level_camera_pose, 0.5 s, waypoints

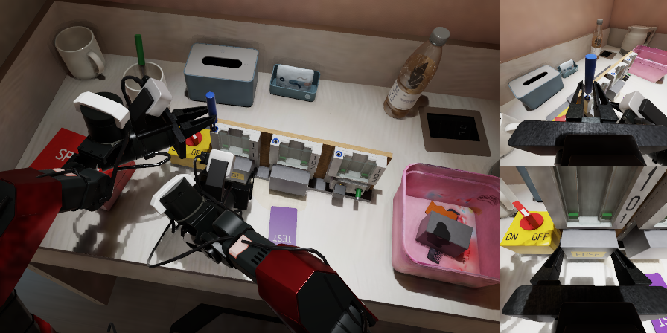R -36 649 367, 22 43 88, 97 0 -24, 75. L -71 509 403, 85 14 51, 51 1 -86, 13. Camera 692, 0 86 51, 100 0 0
R491662342522543588597500476075 L482627351585514551551501414013

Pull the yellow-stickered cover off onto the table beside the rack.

R490662338522543588597501476034 L482634351584521550552496415000
